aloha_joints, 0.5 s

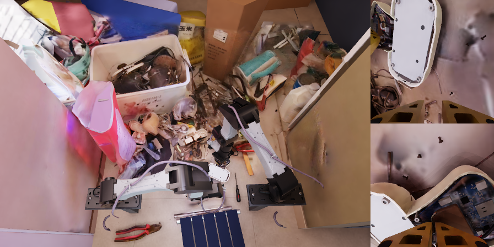R joints 27 166 69 -1 -11 -9, 232 -153 59, -20 11 -97, 56 -80 -20, 1. L joints -85 163 68 28 -25 26, 110 -77 101, 46 -31 -83, -83 19 -53, 12. Camera -145 20 1258, 46 1 -89, -2 -100 -2
[-1.476, 2.846, 1.180, 0.481, -0.433, 0.462, 0.13, 0.479, 2.892, 1.210, -0.019, -0.185, -0.158, 0.01]

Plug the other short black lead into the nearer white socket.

[-1.476, 2.846, 1.180, 0.481, -0.433, 0.462, 0.13, 0.465, 2.898, 1.191, 0.007, -0.210, -0.153, 0.00]
